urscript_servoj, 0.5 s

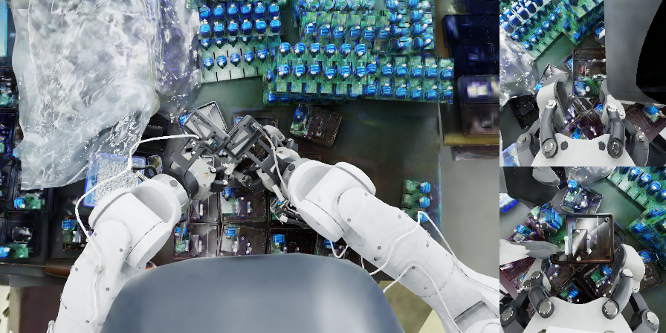R joints -69 -57 49 -122 -58 7 64, 379 -33 121, 49 49 -72, 71 -71 0, 96. L joints 86 -77 -64 -124 74 -12 -61, 379 19 154, 56 -55 -62, -70 -72 1, 46. Camera 189 -17 1010, 18 -1 -98, -7 -100 0
servoj([-1.2041, -0.9873, 0.8481, -2.1251, -1.0207, 0.1213, 1.1088]) # right
rq_move(51) # right
servoj([1.5073, -1.3463, -1.1124, -2.1632, 1.2896, -0.2076, -1.0617]) # left
rq_move(157) # left

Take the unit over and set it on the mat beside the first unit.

rq_move(136) # right
servoj([1.5063, -1.3471, -1.1124, -2.1626, 1.2915, -0.2077, -1.0607]) # left
rq_move(255) # left
